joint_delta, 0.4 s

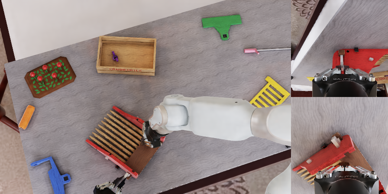R joints 48 59 -105 96 -116 22 33, 448 -45 121, -2 35 -94, -100 -7 0, 0. L joints -56 -41 131 -136 101 15 28, 342 42 160, 50 -63 -59, 78 62 0, 8. Camera 164 15 1458, 32 -8 -95, -25 -97 0

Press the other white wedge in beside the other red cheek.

R497502498500500502500500 L501487487502472486503492
